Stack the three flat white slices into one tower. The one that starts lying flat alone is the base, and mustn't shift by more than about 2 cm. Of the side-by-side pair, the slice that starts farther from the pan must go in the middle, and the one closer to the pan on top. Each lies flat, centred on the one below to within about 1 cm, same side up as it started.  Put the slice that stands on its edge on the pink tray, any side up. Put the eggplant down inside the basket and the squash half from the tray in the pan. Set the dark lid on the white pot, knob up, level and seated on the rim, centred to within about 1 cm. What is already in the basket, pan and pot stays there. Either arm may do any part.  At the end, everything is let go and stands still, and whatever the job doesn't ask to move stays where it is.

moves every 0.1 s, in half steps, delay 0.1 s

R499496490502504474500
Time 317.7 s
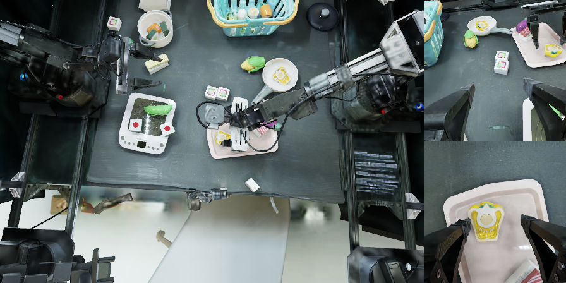C579 R509691296455589498503504600061 L465664335595532502500506400061

R499496484503508446500
R496496480502508452500
R492500481501506468500
R491510489499502488500
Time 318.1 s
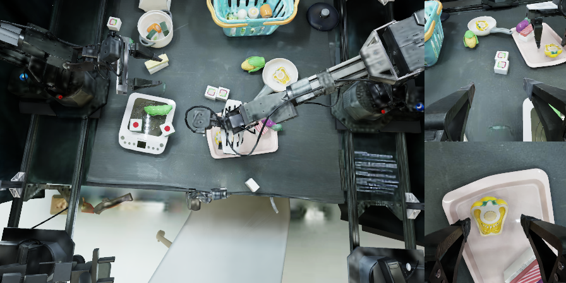C579 R510693294479598502508500600061 L465664335595532502500506400061

R491514493
R488512495
R490514497
R492508497
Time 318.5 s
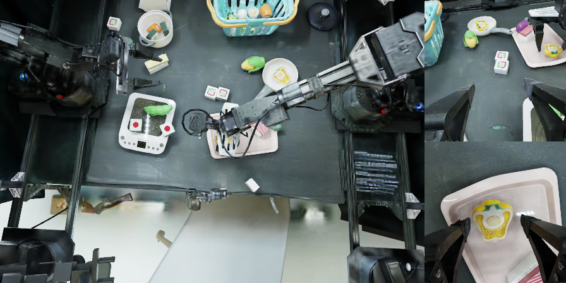C579 R510696293483599501509500600061 L465664335595532502500506400061

R496504498
hold
hold
hold
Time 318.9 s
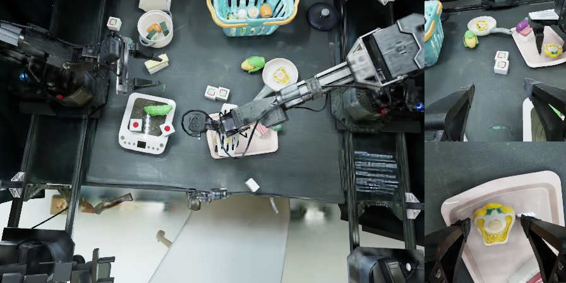C579 R509697293483598501509500600061 L465664335595532502500506400061

hold
hold
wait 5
R498498498500500500460
R498496500500500500460
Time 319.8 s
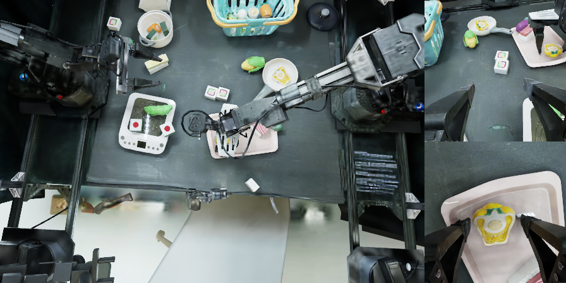C579 R509697293483598501508500600054 L465665335595532502500506400061

R498498500500500500460
R498498498500500500460
R498498498500500500460
R498498498500500500460
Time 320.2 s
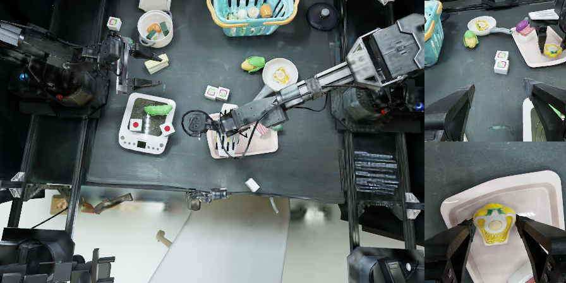C579 R510697293483599501508500600046 L465665335595532502500506400061

R496472500
R498446498
R511426517500508502490
R525414536500514504490
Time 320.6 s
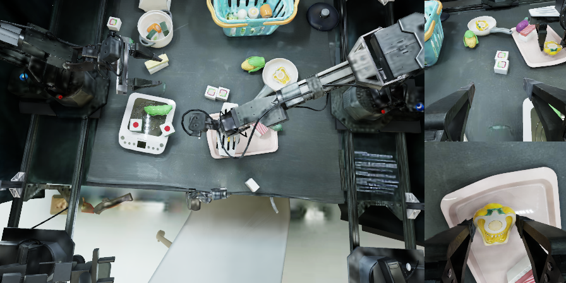C579 R511694294485599502509499600046 L465665335595532502500506400061

R554426569500526504490
R580446601500536502490
R592462618500542502490
R596472623500546500490
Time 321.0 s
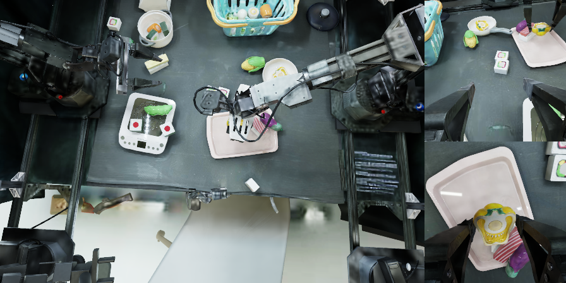C579 R520682305483599504523500597046 L465665335595532502500506400061

R598482619500548500490
R600490617500548500490
R603500615500546500490
R603508615500544498490
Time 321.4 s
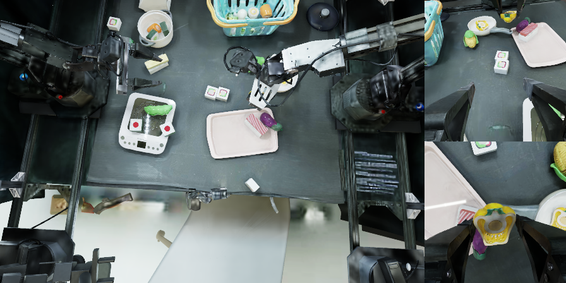C579 R536678325484598508549501587046 L465665335595532502500506400061

R593524606500538498490
R586538594500532498490
R557550559500520498490
R534556529500512498490
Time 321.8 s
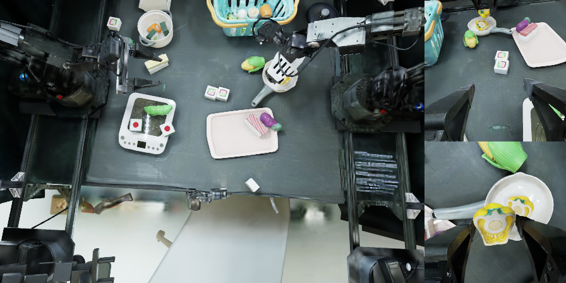C579 R550681343486598511567501575046 L465665335595532502500506400061

R513554507
R512554501
R510538501
R510524501
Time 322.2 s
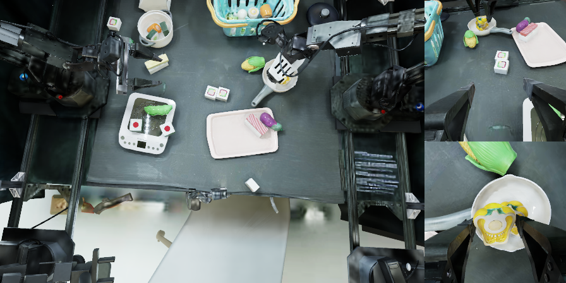C579 R552688345485598512568502573046 L465665335595532502500506400061

R512518501499502494490
R512516501499502494490
R512514501
R512514501
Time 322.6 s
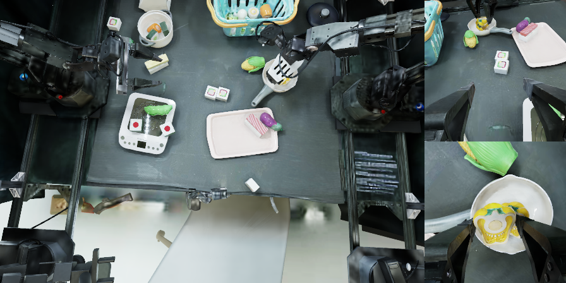C579 R552689345485598512568502573046 L465665335595532502500506400061

R510512501
R506506501
R502504500
hold
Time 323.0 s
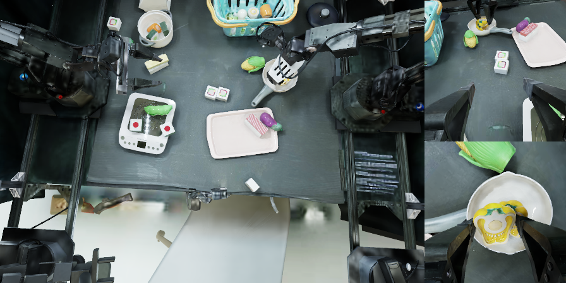C579 R553690345487598511569501573046 L465665335595532502500506400061

hold
hold
R500500500502500500515
R500500500500500500515
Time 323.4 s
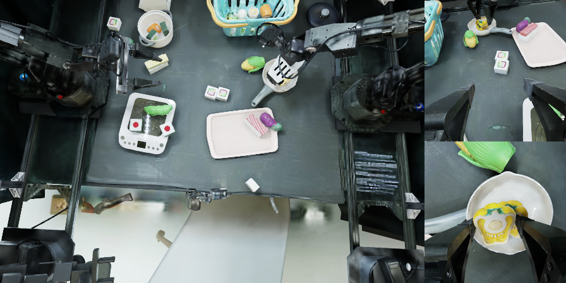C579 R553690345487598512569501572047 L465665335595532502500506400061

R500500498500498500513
hold
hold
hold
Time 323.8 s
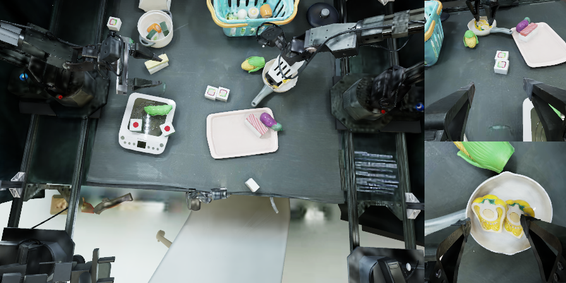C579 R553691345487598512569500572060 L465665335595532502500506400061

hold
R500476498
R498452498500496500500
R487436465500484502500
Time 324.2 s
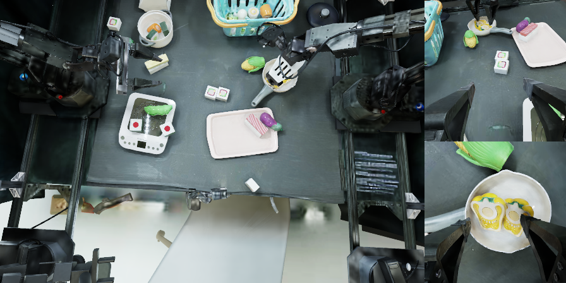C579 R554689345488599511569500573060 L465665335595532502500506400061

R474432434502472504500
R463444392502454504500
R457454368500442504500
R456466356500432504500
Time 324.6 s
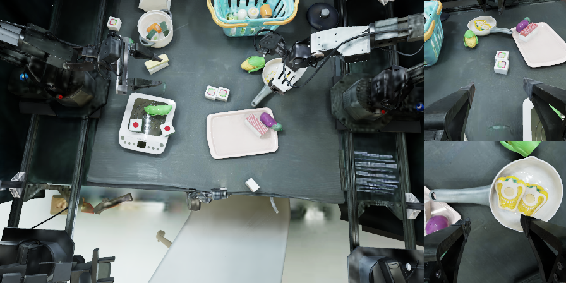C579 R552681332487599509554499584060 L465665335595532502500506400061

R456472352500430504500
R456480352500426502500
R456484352500424502500
R456486352498424502500
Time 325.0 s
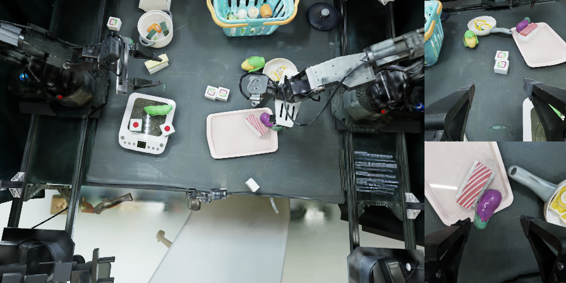C579 R546678307484599503512499599060 L465665335595532502500506400061

R459488348498424502500
R459492348498428502500
R461494346498430502500
R461502348496436502500
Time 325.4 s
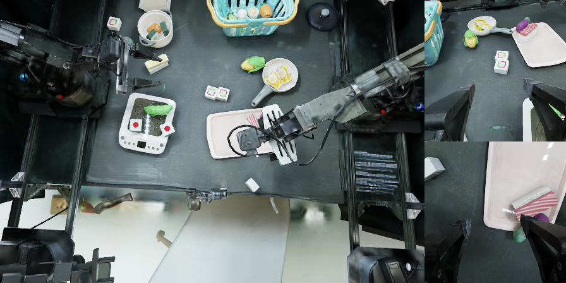C579 R539678283485599495466499594060 L465665335595532502500506400061

R461506350496442504500
R470520385496458504500
R477532416498470504500
R484530452496484504500
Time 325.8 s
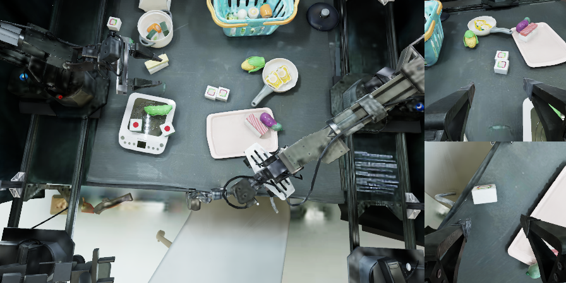C579 R535683261488599491437500578060 L465665335595532502500506400061

R488526475496494504500
R491508485
R495498490
R499492492
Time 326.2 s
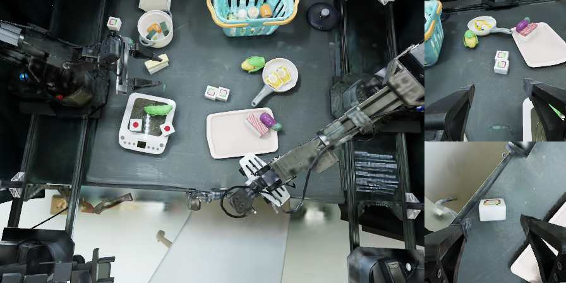C579 R533688258488599489434500575060 L465665335595532502500506400061

R499490492
R499490494
R499490492
R499492494
R499492494
R499492494
R496492496
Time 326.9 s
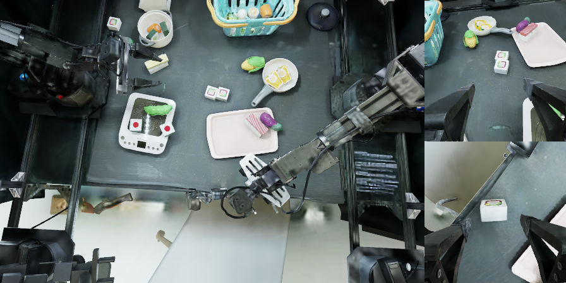C579 R533688257488599489434500575060 L465665335595532502500506400061

R498492498
R496492498
R496492498
R498494500
R498496500
hold
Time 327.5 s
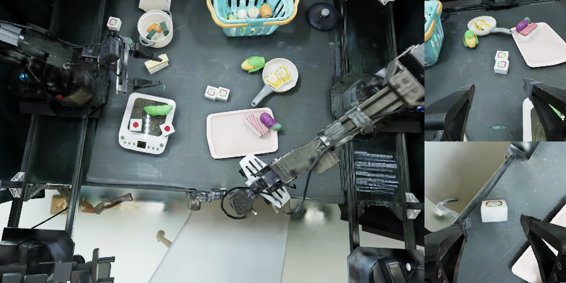C579 R533688257487599489434500575060 L465665335595532502500506400061

hold
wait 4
R500516500
R498530498
R500538496
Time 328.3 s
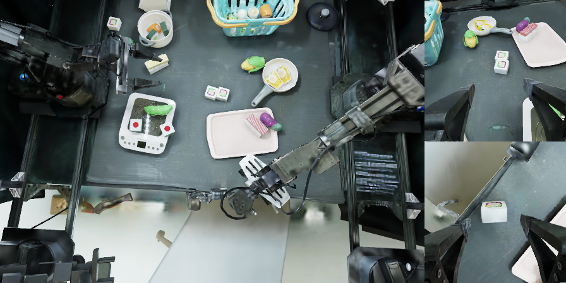C579 R532687256486598488434500575060 L465665335595532502500506400061

R506546503
R510550505504498494500
R511552507504498494500
R513542507504498494500
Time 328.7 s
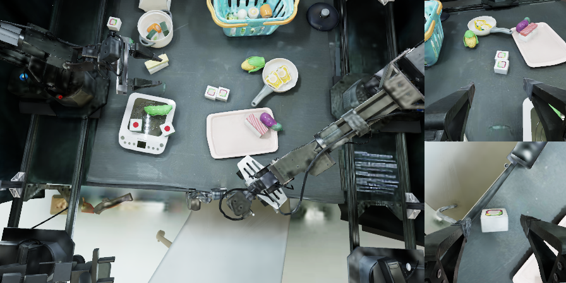C579 R531691255485598487434500575060 L465665335595532502500506400061

R513532507504498494500
R513526507504498494500
R513526509504498494500
R511526509504500494500
R513526509504498494500
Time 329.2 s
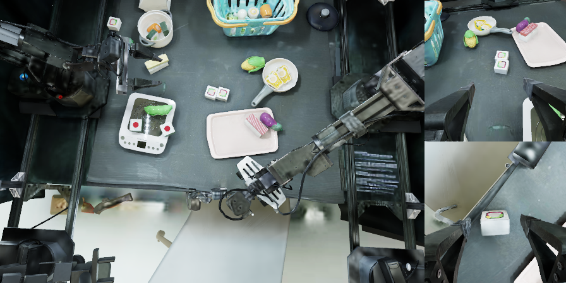C579 R531693255485598487434500575060 L465665335595532502500506400061

R509518507
R504508504
R502506502
hold
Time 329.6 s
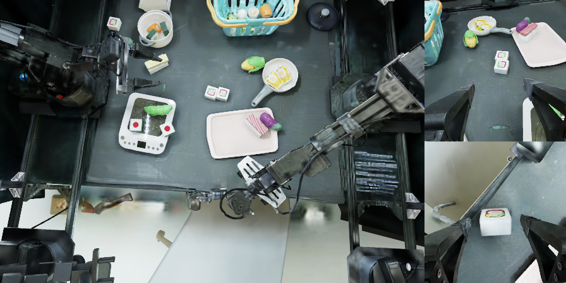C579 R533695256487598488433500574060 L465665335595532502500506400061

hold
hold
hold
R500500500500500500460
R500500502500500500460
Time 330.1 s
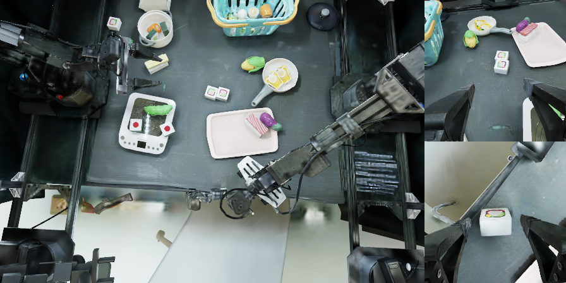C579 R533695256488599488433500574053 L465665335595532502500506400061

R500500500500500500460
R500500500500500500465
R500500498500500500465
R500500498500500500465
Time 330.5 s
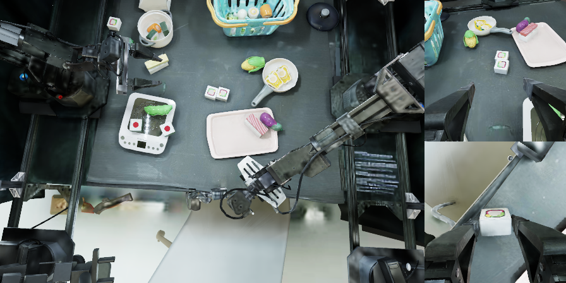C579 R533695256488599488433500574036 L465665335595532502500506400061

R500476500
R500452500
R494432520498506502490
R483418535496512506490
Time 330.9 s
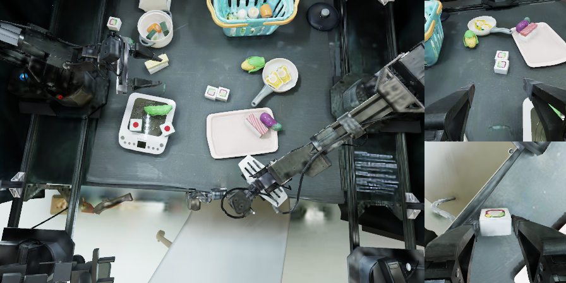C579 R534694257490599490433501574036 L465665335595532502500506400061

R473426576496522506490
R468442618498534504490
R468468644500540502490
R469486650500542502490
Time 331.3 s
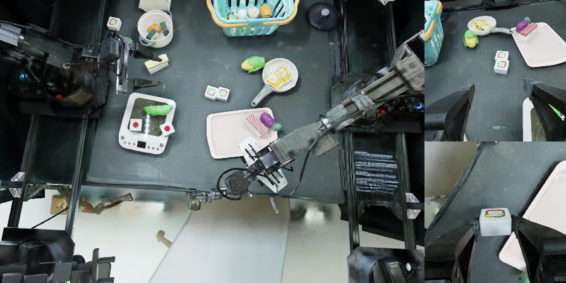C579 R531684270487599490442500582036 L465665335595532502500506400061

R475510632500536502490
R478528617498530504490
R488536573498518504490
R491536537500512504490
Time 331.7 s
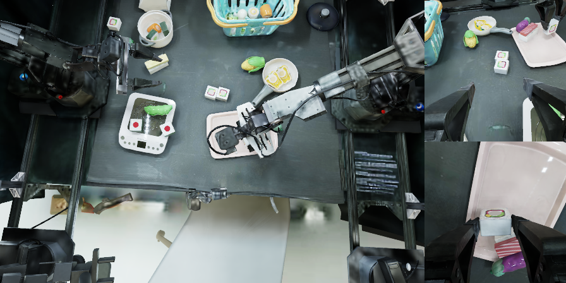C579 R527687292485599493460500592036 L465665335595532502500506400061

R497536512
R499540506
R500526504
R500514504
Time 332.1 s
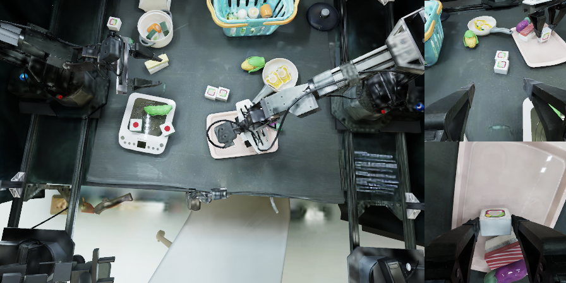C579 R526693294483598493462500593036 L465665335595532502500506400061

R502506504
R502504504
R500502504
R500502504
hold
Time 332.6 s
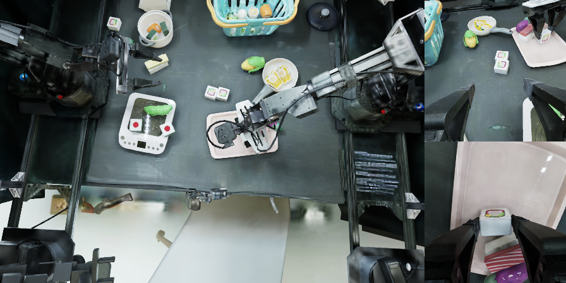C579 R526694294484598493462500593036 L465665335595532502500506400061

R500502504
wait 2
R500500502500500500518
R500502502500500500518
R500502502500500500516
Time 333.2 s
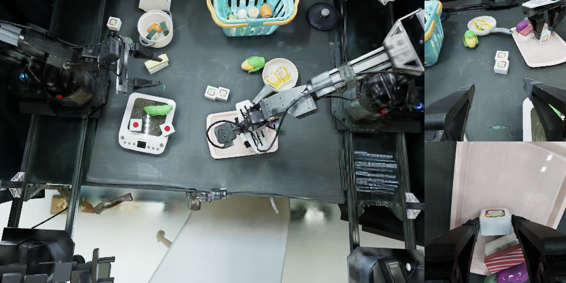C579 R526694294484598493463500593044 L465665335595532502500506400061

hold
hold
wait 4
R502474500
R502448500
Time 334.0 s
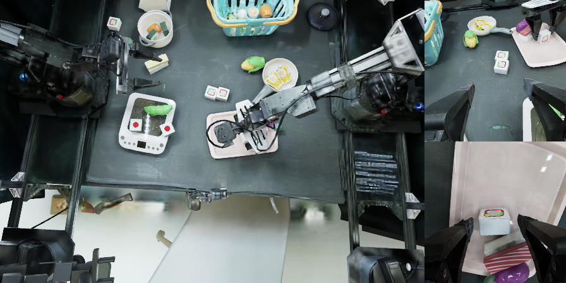C579 R526695295484598494463500593053 L465665335595532502500506400061

R510434503500514498508
R514426503500528500508
R534438507500554496505
R551450510501574494500
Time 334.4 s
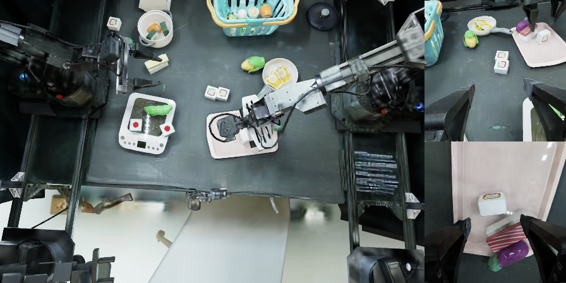C579 R530687296487599496476501597060 L465665335595532502500506400061

R567466510501582490500
R573478510501584488500
R575484510499584488500
R577488511495582490500
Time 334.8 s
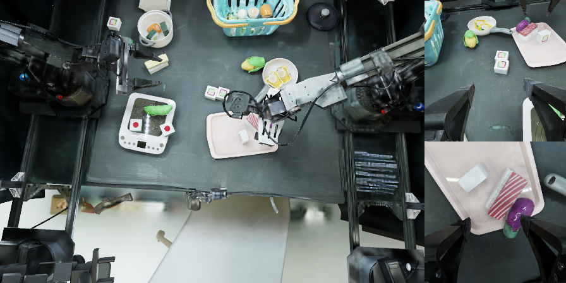C579 R541682299494600502530500595060 L465665335595532502500506400061

R567502510495568492500
R557514509495556494500
R534526507496532496500
R514530503498514500500
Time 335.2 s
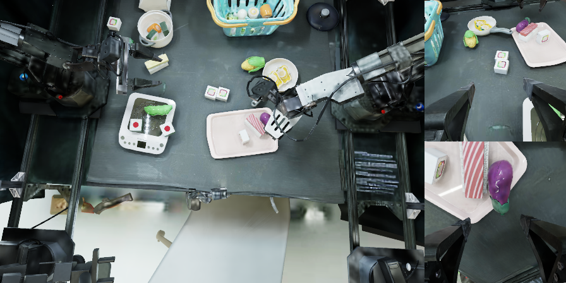C579 R552684301500600500565500576060 L465665335595532502500506400061

R502520502
R502512500
R502506500
R502504500
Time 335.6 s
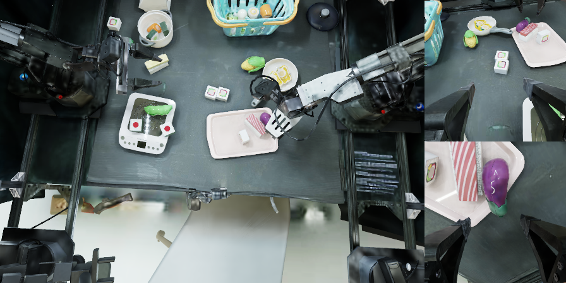C579 R553686301499600499568502574060 L465665335595532502500506400061

R502504500
R502504500
hold
hold
hold
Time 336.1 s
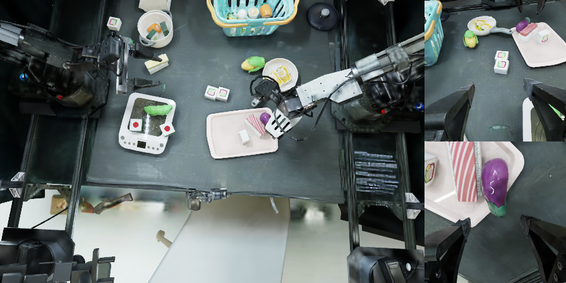C579 R553687301499600499568501573060 L465665335595532502500506400061

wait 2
R504512502502502498500
R506524504500508500500
R508534505
R504534502
R502534500
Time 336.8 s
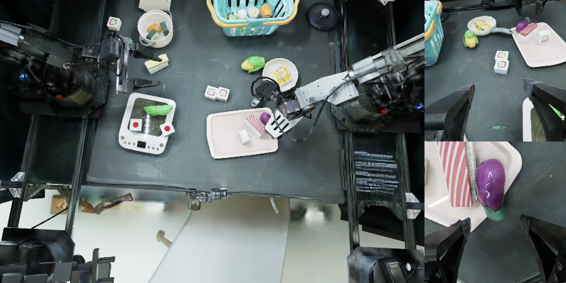C579 R554691302500600500570500571060 L465665335595532502500506400061

R500534500
R500522500
R500510500
hold
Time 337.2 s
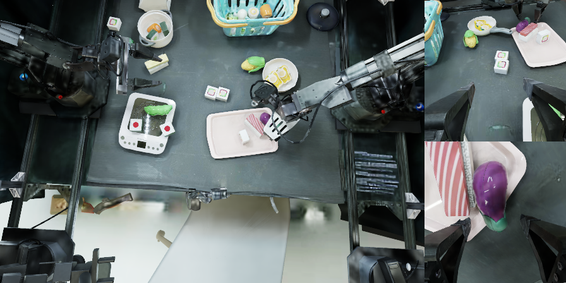C579 R554695301500600500570500571060 L465665335595532502500506400061

hold
hold
R500500500500500500460
R500500502500500500460
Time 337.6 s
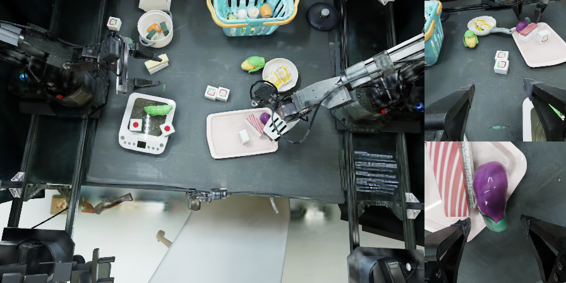C579 R554696301500600500570500571054 L465665335595532502500506400061

R500500502500500500460
R500500502500500500473
R502500500500500500477
R502500500500500500478
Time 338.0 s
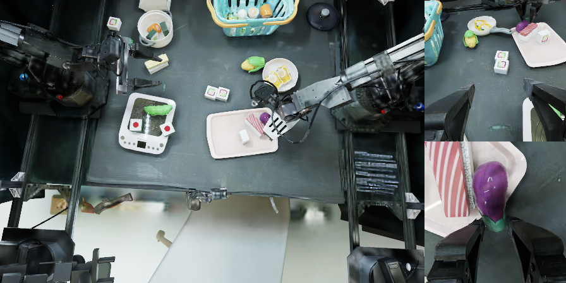C579 R554696301500600500570501571023 L465665335595532502500506400061

R502500500500500500478
R502474500
R500446500
R492420525500504502490
R478404550500510504490
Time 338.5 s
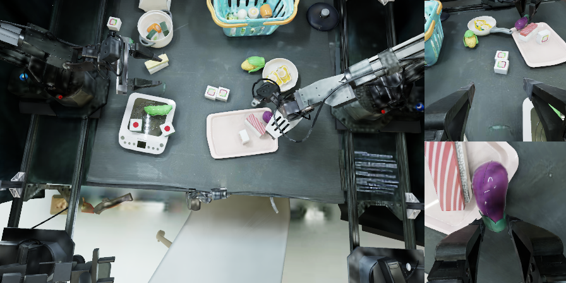C579 R555692303502600500571498571023 L465665335595532502500506400061

R468400588500516504490
R464400611500520504490
R461406625499524506490
R461410631499526506490
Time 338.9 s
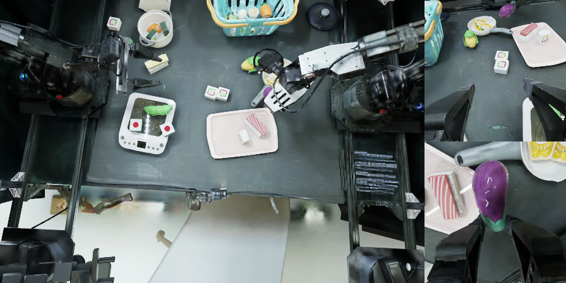C579 R552677318503600501577498563023 L465665335595532502500506400061

R460416635499528506490
R460420637499530506490
R460430639500530504490
R460436641500530504490
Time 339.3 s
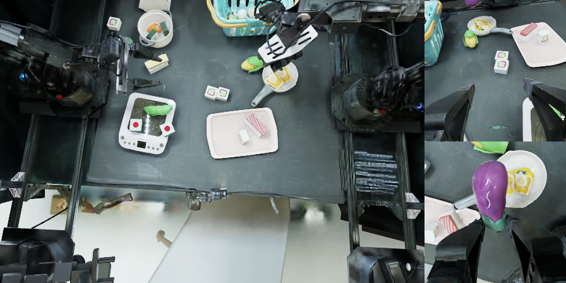C579 R547664342502600500587499548023 L465665335595532502500506400061

R458444645502528504490
R457452649502530504490
R455472651502528504490
R457490651502528504490
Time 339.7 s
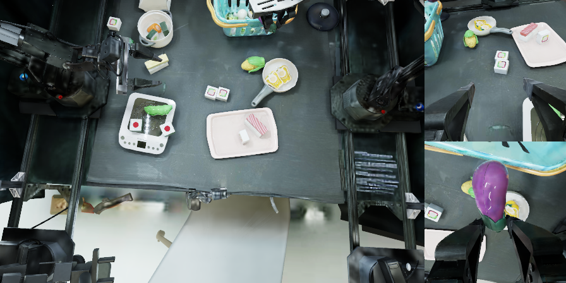C579 R541657367502600499595499531023 L465665335595532502500506400061

R461534633502526504490
R464570615504524504490
R469600578504520504490
R476612548504518504490
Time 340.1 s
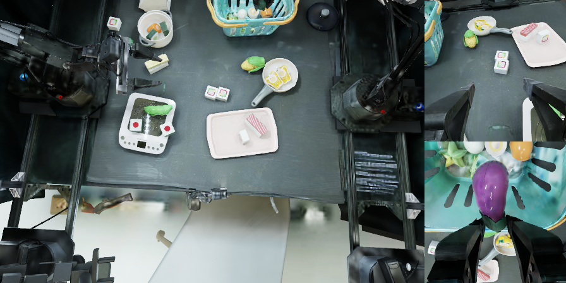C579 R536667389502600498599498515023 L465665335595532502500506400061

R484592523504512504490
R491572509504508504490
R494548505504504504490
R496536504
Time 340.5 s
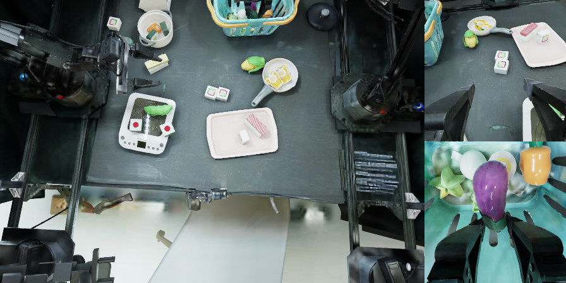C579 R534684393501600499600499508023 L465665335595532502500506400061

R496518504
R496502504
R496492504
R496490504
